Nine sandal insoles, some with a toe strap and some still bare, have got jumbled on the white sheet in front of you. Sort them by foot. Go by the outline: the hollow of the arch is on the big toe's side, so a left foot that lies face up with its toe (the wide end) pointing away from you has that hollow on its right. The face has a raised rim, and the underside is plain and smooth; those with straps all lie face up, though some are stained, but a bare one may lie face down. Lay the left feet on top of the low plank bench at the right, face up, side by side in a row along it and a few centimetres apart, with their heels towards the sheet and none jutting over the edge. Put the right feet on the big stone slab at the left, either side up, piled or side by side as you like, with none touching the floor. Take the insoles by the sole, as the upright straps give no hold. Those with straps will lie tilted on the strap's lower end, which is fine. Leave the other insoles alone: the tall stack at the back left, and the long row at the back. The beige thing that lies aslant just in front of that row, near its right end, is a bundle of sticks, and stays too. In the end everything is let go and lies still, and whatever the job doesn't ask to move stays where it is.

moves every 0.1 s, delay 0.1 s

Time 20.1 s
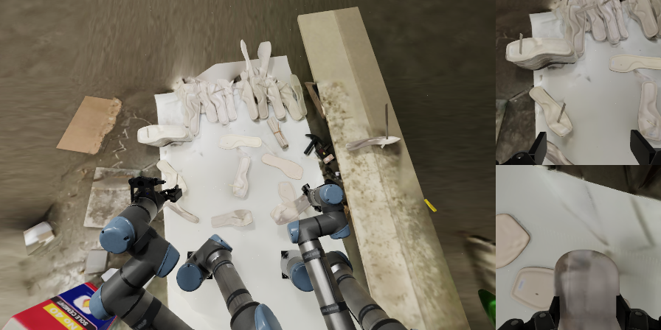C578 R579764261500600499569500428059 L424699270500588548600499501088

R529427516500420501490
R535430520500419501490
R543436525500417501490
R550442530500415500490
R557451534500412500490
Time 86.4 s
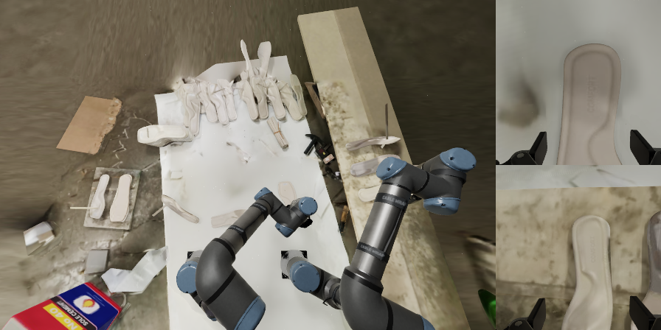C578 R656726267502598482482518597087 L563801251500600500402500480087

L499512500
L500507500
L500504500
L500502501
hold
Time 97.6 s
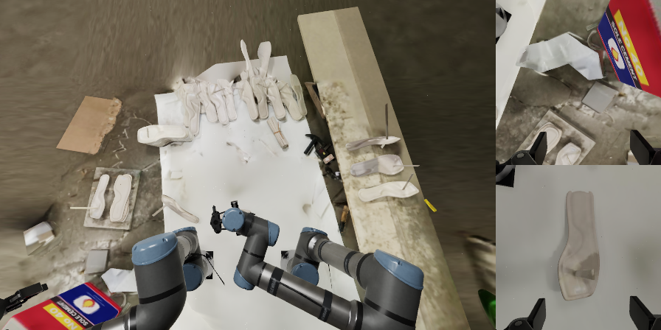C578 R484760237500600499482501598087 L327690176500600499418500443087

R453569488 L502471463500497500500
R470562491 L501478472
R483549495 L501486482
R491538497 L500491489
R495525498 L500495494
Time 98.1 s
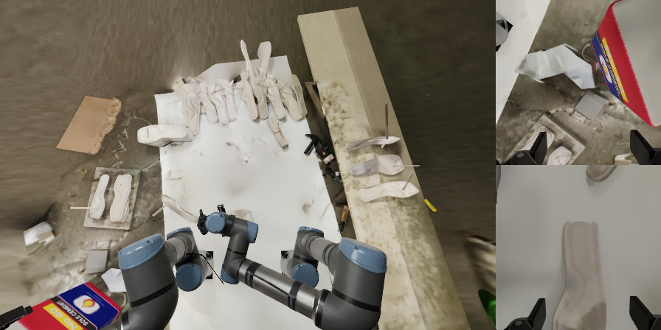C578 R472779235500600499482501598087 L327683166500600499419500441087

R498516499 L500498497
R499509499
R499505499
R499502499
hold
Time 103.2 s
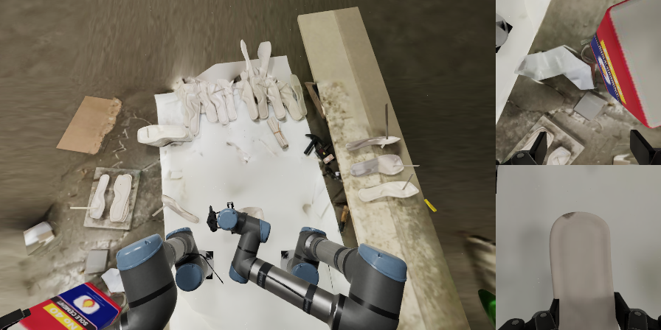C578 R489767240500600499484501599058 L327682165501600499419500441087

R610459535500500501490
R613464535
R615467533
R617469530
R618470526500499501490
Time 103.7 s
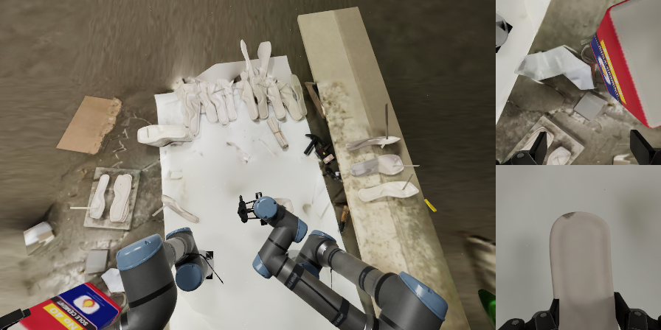C578 R523755250499600499484501599058 L327682165501600499419500441087

R619469522
R620470517
R620470512
R621469507
R621469503
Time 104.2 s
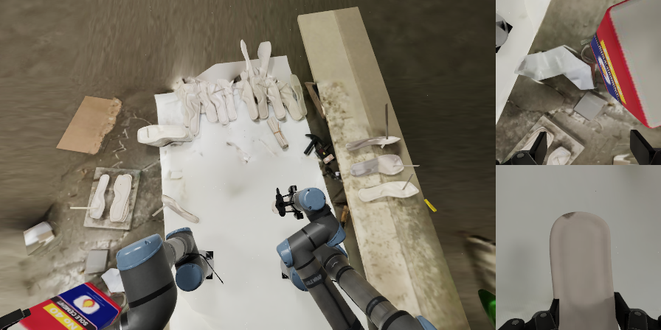C578 R563745255499600499483501599058 L327682165500600499419500441087

R621469498
R621469494500499501490
R621470489
R621470485
R621471482
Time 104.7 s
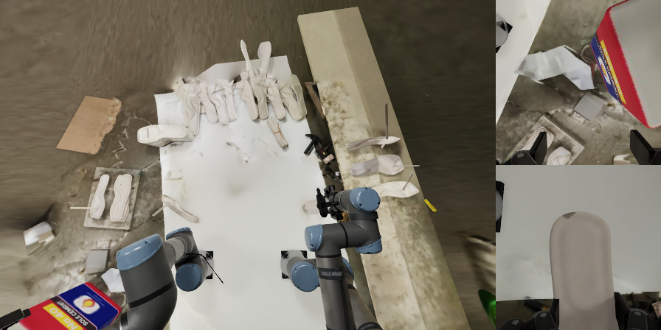C578 R595737253498600499482501598058 L327682165500600499419500441087

R621472479
R621477478
R622482477
R621495476500499501490
R621507476
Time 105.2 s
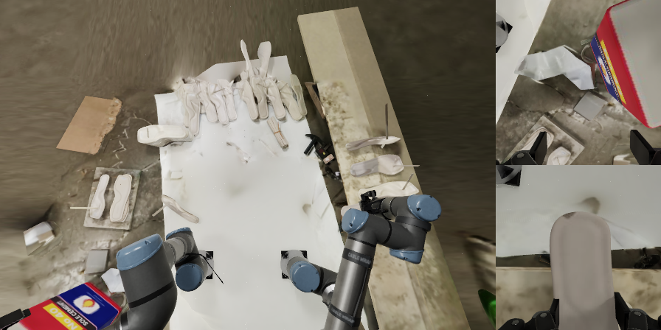C578 R635730245498600499482501598058 L327682165500600499419500441087

R604526479
R586542483
R560548488
R538549492
R521543495
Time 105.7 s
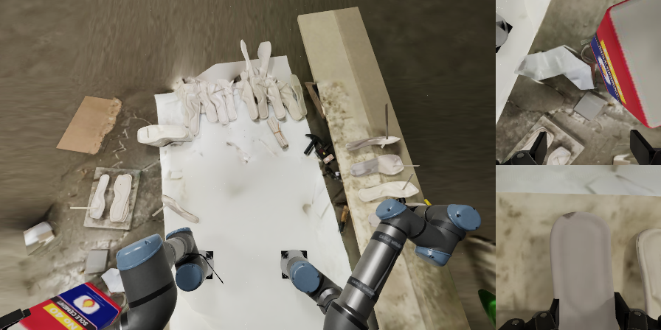C578 R658739240497600499481500598058 L327682165500600499419500441087

R511536497
R505525499
R503516499
R501510500
R501506500
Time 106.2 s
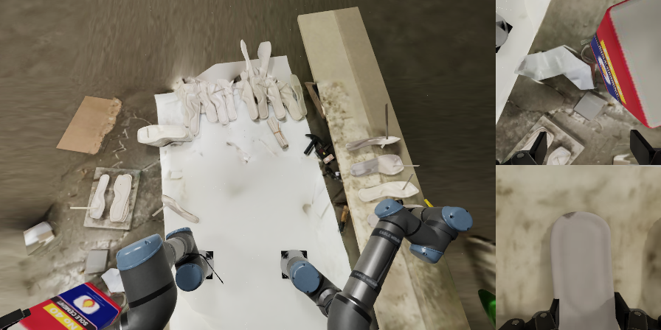C578 R660747239497600499481500598058 L327682165500600499419500441087

R501503500
R500502500
hold
hold
R500501500499500500530
R500501500499500500530
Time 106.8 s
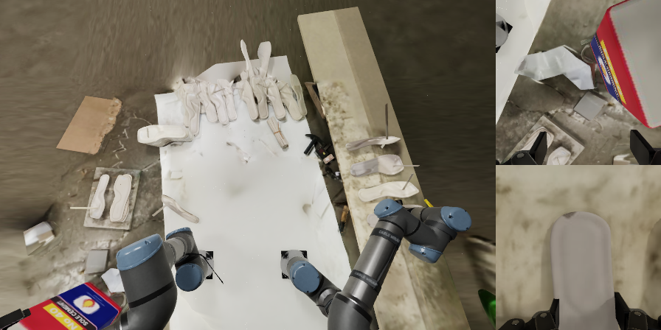C578 R660748239497600499481500598058 L327682165500600499419500441087

R500500500499500500530
R500500500500500500530
R498486501500500500527
R496472502500500500510
R470463507500499500500
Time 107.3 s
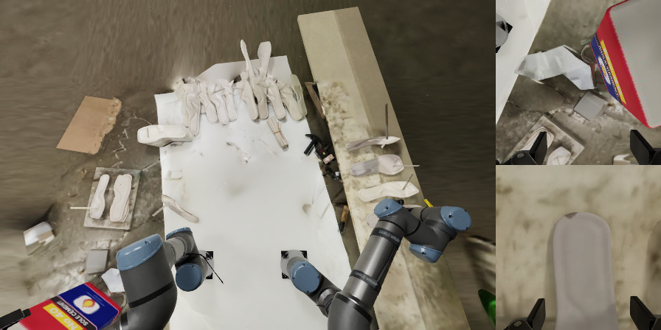C578 R660747239497600499481501598087 L327682165500600499419500441087

R445458512501498500500
R418468517502493500500
R400479520503488501500
R388494521505480502500
R382504521506474502500
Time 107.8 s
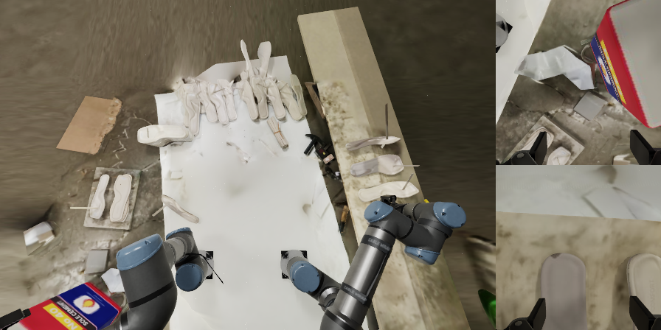C578 R640737244497600500475499597087 L327682165500600499419500441087

R380512521507468503500
R379517521508465504500
R378520519508462505500
R378521516508461506500
R377522513508460506500
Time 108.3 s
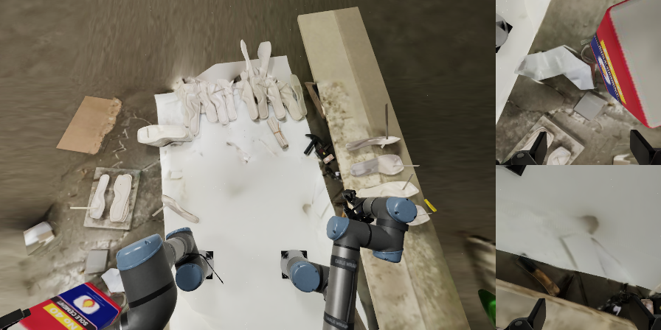C578 R600742253491599507440489580087 L327682165500600499419500441087

R377522510507460507500
R376522507507460507500
R376522504506460508500
R376522501505460509500
R376522498505460509500
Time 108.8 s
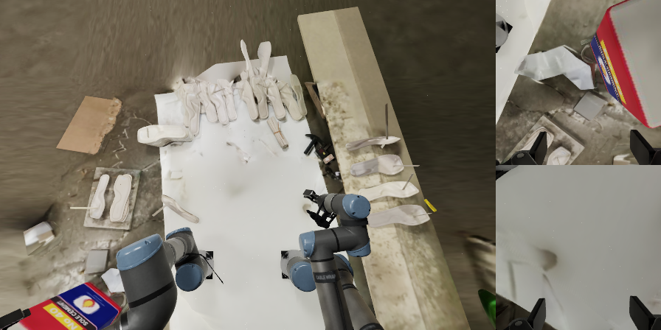C578 R567747257482598509417480551087 L327682165500600499419500441087

R376522496504459509500
R375522494503459510500
R375522492502459510500
R375522490501460510500
R376522488500460510500
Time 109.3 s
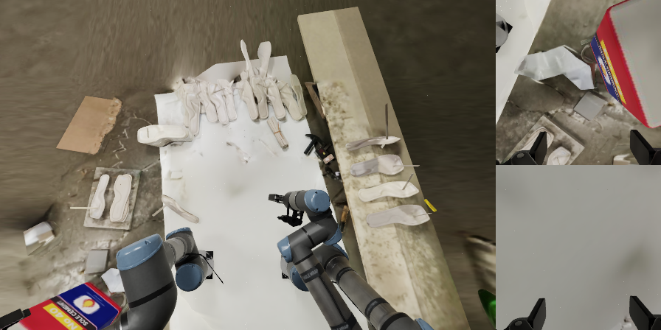C578 R530754258470595502405470512087 L327682165500600499419500441087

R376523486500460510500
R376522485499460510500
R376522484498460510500
R377522483497459510500
R377522482497459509500
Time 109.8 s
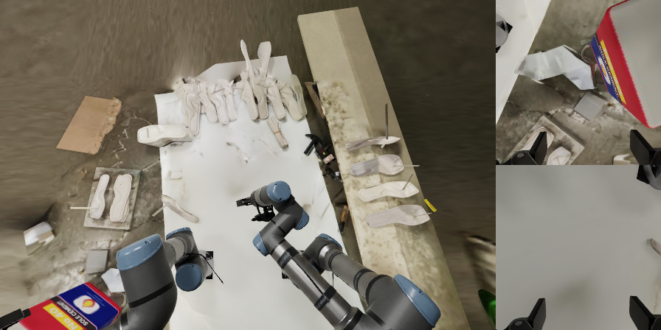C578 R493760255462592487412460474087 L327682165500600499419500441087

R377522482496459509500
R377522482495460509500
R377522482494460508500
R377523482494461508500
R378523482494464507500
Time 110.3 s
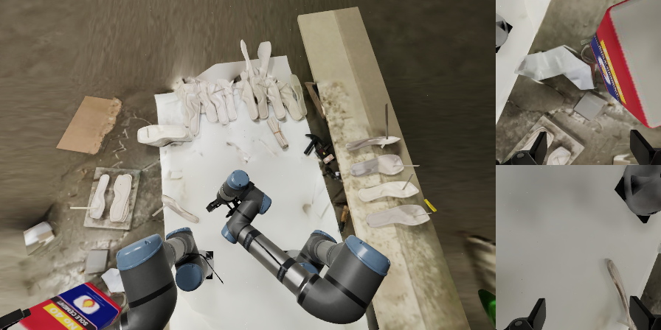C578 R456766252464587467434451443087 L327682165500600499419500441087

R378524482494467506500
R387522484495474504500
R397521485496480503500
R415517488497487502500
R431514490498491501500
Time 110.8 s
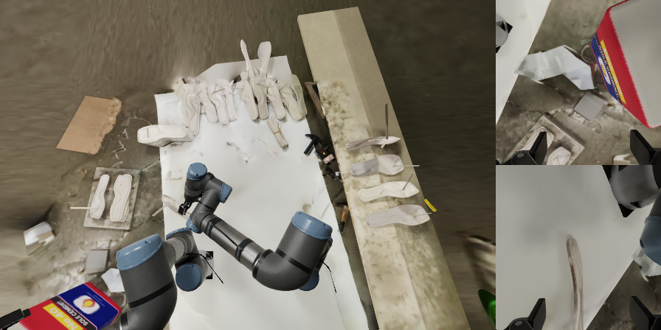C578 R423773249471584454456445429087 L327682165500600499419500441087

R448511492499495501500
R461508494499497500500
R474506495
R484504497
R491503498
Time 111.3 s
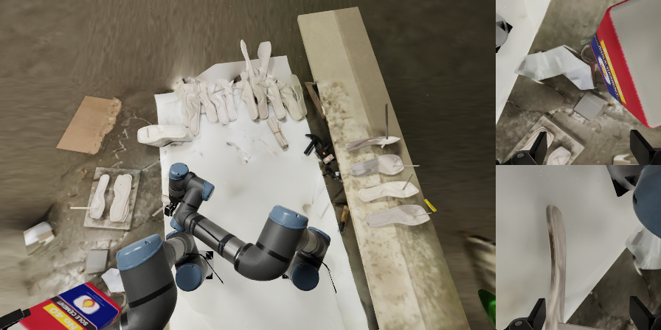C578 R410775247472583452459444428087 L327682165500600499419500441087

R495502498
R497501499
R498501499
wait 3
R500513499
R501525499
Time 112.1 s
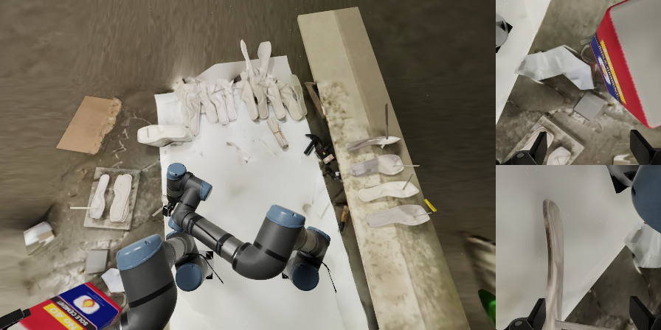C578 R408776247472583451459444428087 L327682165500600499419500441087

R501537499
R502547499
R501547499
R501544499
R501536500
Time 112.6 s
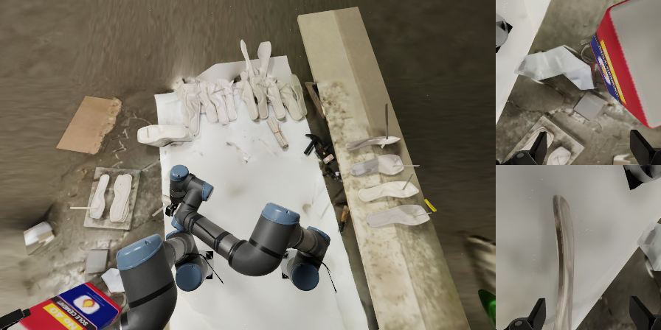C578 R408787247473583451459444428087 L327682165500600499419500441087

R501529500
R501519500
R501512500
R501507500
R501504500
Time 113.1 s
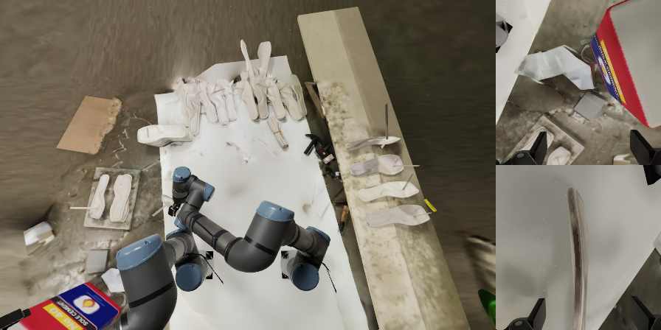C578 R408794247473583451459444428087 L327682165500600499419500441087

hold
hold
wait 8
R499498500
hold
hold
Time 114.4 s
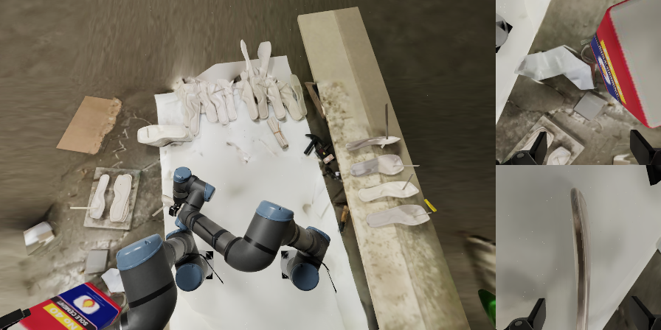C578 R409794247473583451459444428087 L327682165500600499419500441087

hold
hold
hold
hold
R500501500500501500460
R500501500500501500460
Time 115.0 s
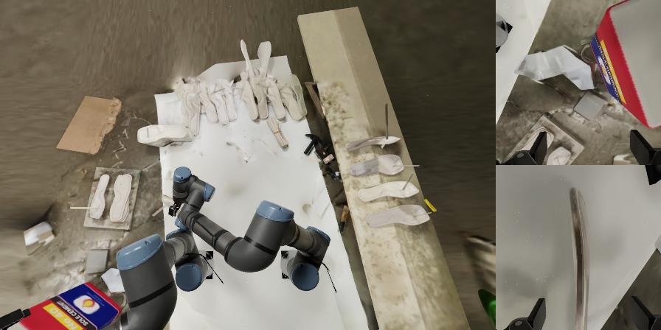C578 R409794247472583451459444428087 L327682165500600499419500441087

R499501500500501500460
hold
R500501500500500500460
R500501500500500500460
R500501501500500500460
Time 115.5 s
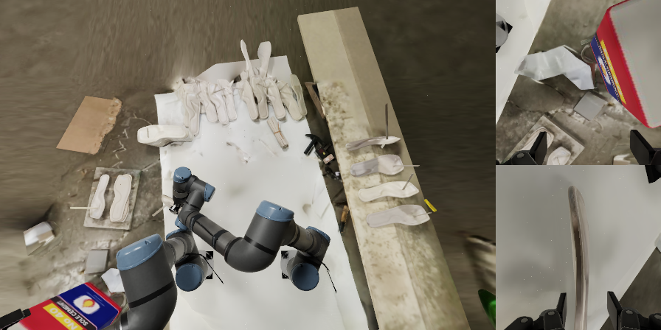C578 R408794247472583451458444428047 L327682165500600499419500441087

R500501501500500500460
R500488501500500500463
R500475501500500500477
R500464500500500500490
R500457501500500500492
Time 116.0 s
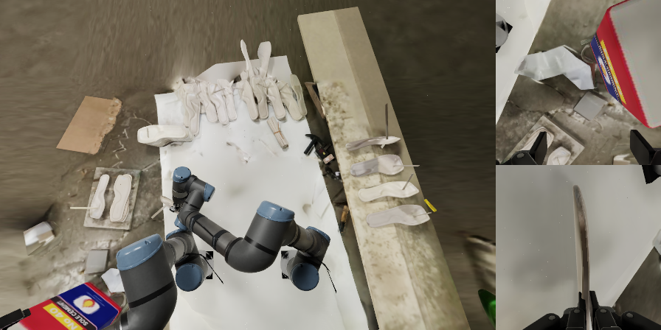C578 R408791247472583451458444428008 L327682165500600499419500441087

R500460501500500500492
R500465501500500500493
R500475500
R501484500
R501491500
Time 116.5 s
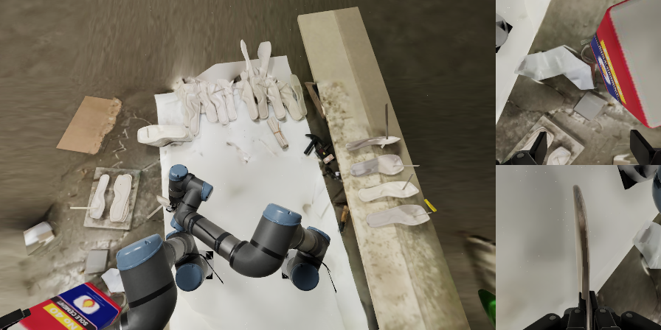C578 R408780247472583451458444428007 L327682165500600499419500441087

R501496500
R500498501
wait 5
R503486500
R505471501
R521447502
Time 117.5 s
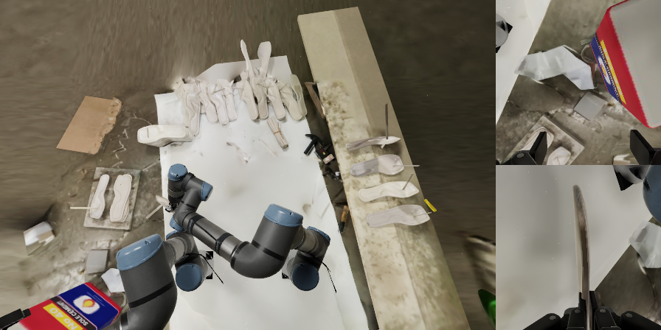C578 R409777247472583451458444428007 L327682165500600499419500441087

R535428504
R558423506500503500493
R577423508500506500493
R594434509500514500493
R605444510499521500493
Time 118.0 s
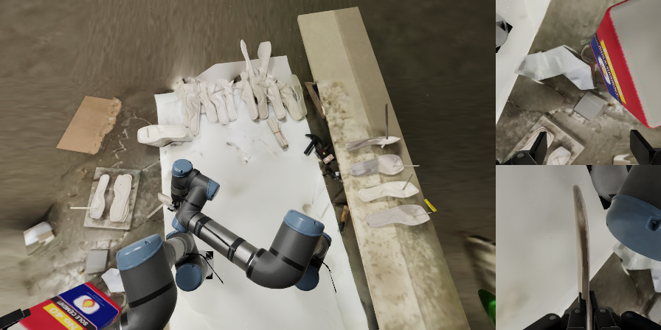C578 R423757249470583452456444430007 L327682165500600499419500441087

R612455511499529501493
R616464512499535501493
R618470512499539501493
R620475513499542501493
R621478513499543501493
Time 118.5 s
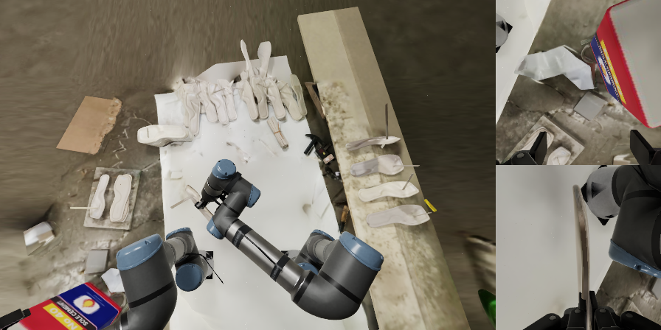C578 R457744251456582464436443448007 L327682165500600499419500441087

R622480513499544502493
R622481513499544502493
R622481513499544502493
R622481512499544502493
R622481511499545502493
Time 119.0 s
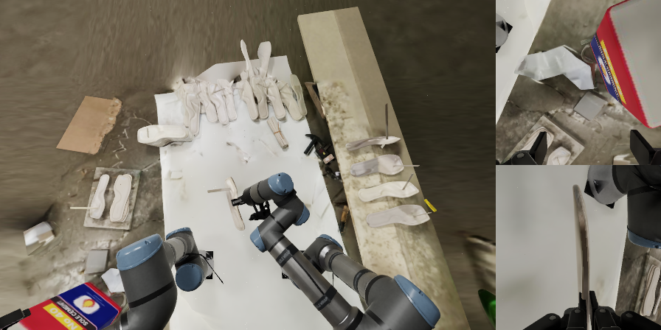C578 R494737255443581487421441482007 L327682165500600499419500441087

R623481509500545502493
R623481507500545501493
R623481504500545501493
R623481502500544501493
R624481498500544502493
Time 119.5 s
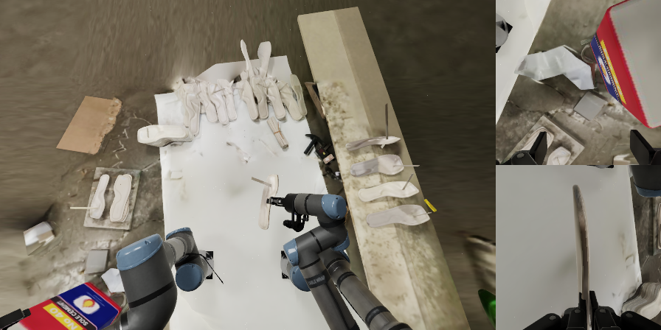C578 R531731256442580514422440519007 L327682165500600499419500441087

R624480495500544502493
R624480491500544502493
R623480487500544502493
R622478483501544501493
R622478479501544501493
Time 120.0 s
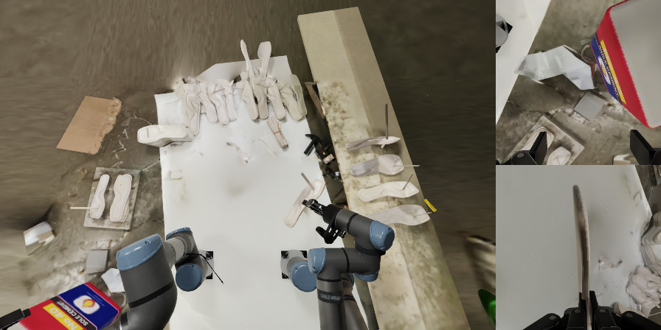C578 R568725254453579539440439551007 L327682165500600499419500441087

R621478474501544501493
R621478470501544501493
R619479464501540501493
R618479460501535501493
R616479454501527501493
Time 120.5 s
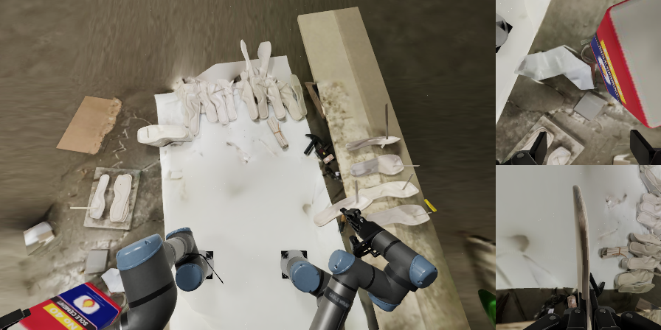C578 R608717243476578558471438572007 L327682165500600499419500441087

R614480450501519500493
R613483447500512500493
R613487445500507500493
R612497444500504500493
R612506444
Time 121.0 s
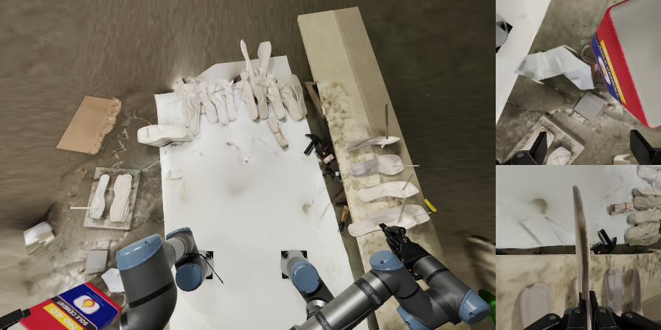C578 R638713228483578560480438576007 L327682165500600499419500441087

R605527446
R599545449
R578562459
R559573469
R538569480
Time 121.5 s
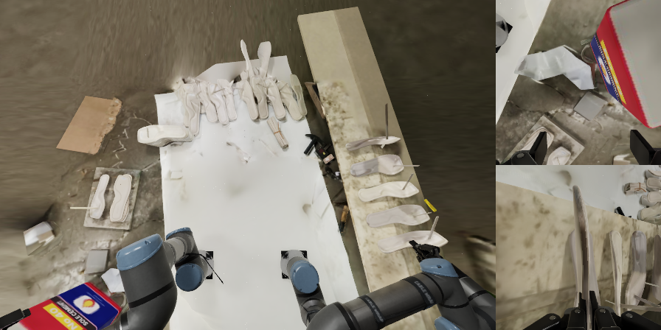C578 R666723213484578560481437576007 L327682165500600499419500441087

R522563488
R511550493
R505540497
R502527498
R501517499
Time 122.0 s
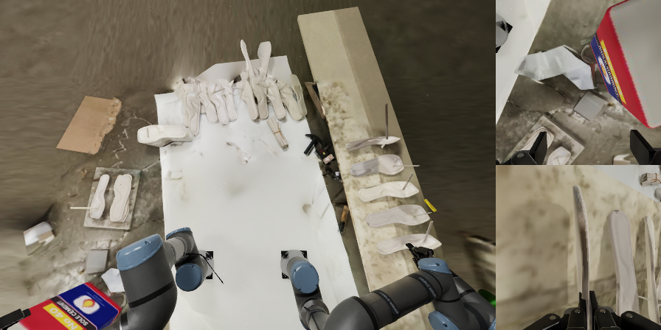C578 R671739210484578561481437576007 L327682165501600499419500441087

R500510500
R500506500
R500503500
R500502500
hold
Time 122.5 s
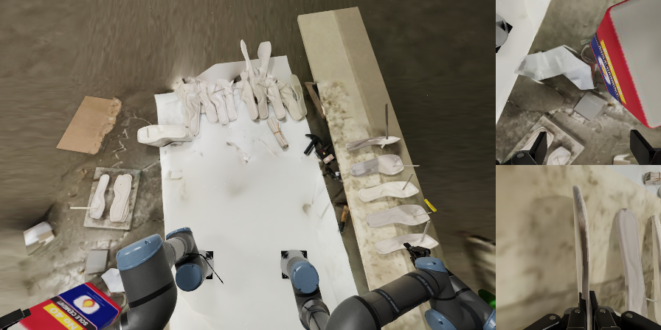C578 R671741210484578561481437576007 L327682165501600499419500441087

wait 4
R499501500500500500540
R499500500500500500540
R500500500500500500540
R500499500500500500540
R500499500500500500540
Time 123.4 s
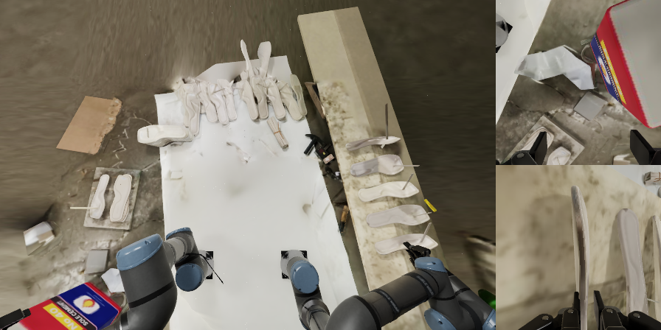C578 R671742210484578561481437576040 L327682165500600499419500441087

R500498500500500500540
R500485500500500500540
R500473500500500500540
R500455500500500500532
R500442500500500500518
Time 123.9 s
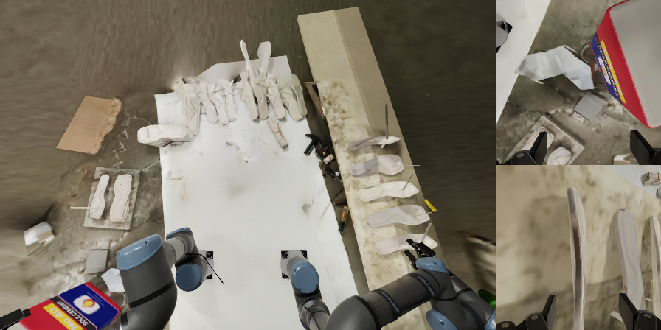C578 R671738210484578561481437576083 L327682165500600499419500441087

R500442500
R500446500
R499456500
R499464500
R499475500
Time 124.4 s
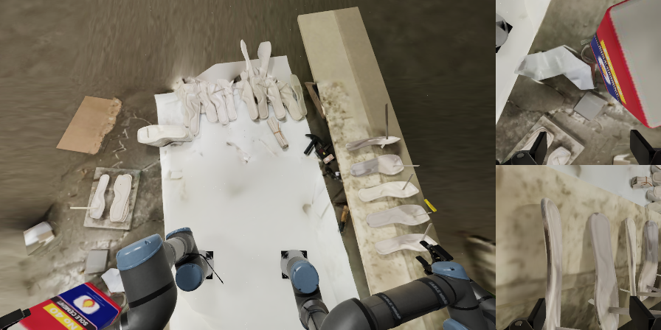C578 R672723210483578560481437576087 L327682165500600499419500441087

R499484500
R500490500
R500494500
R500496500
R500497500
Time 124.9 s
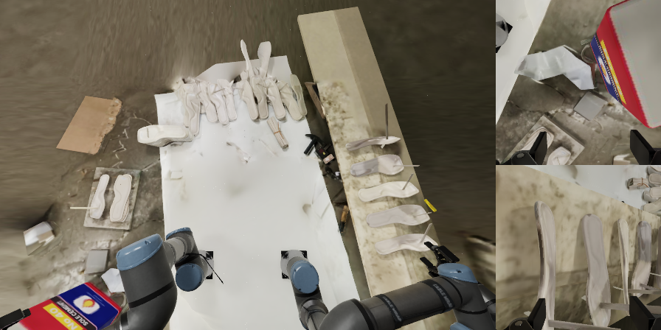C578 R672720210483578560481437576087 L327682165500600499419500441087

R500498500
hold
hold
hold
hold
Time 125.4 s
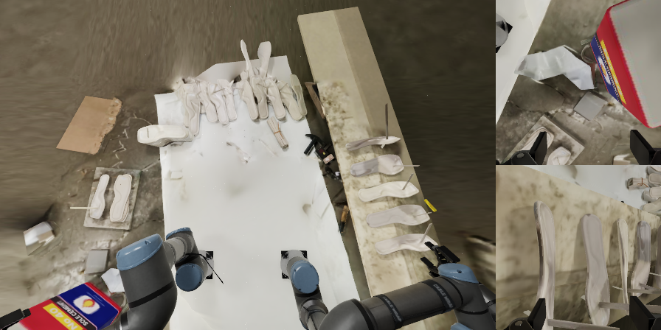C578 R672719210484578561481437576087 L327682165500600499419500441087

hold
hold
hold
hold
hold
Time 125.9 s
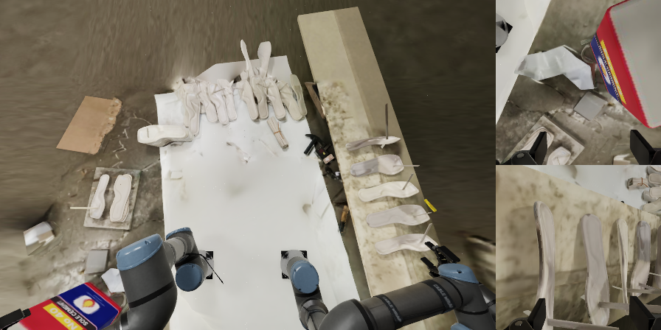C578 R672719210484578561481437576087 L327682165500600499419500441087

hold
hold
hold
hold
hold
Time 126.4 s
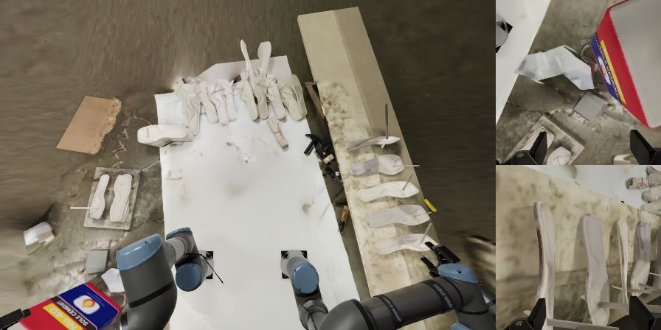C578 R672719210484578561481437576087 L327682165500600499419500441087

done
